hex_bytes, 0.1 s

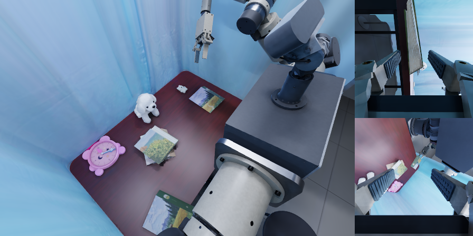R 105 419 599, -10 63 -77, 32 -71 -62, 68. L 64 806 -24, -83 0 55, -1 -100 0, 55. Camera 821, 0 83 56, 100 0 0

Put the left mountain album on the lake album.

8008008008008008001628047FE864808803806596
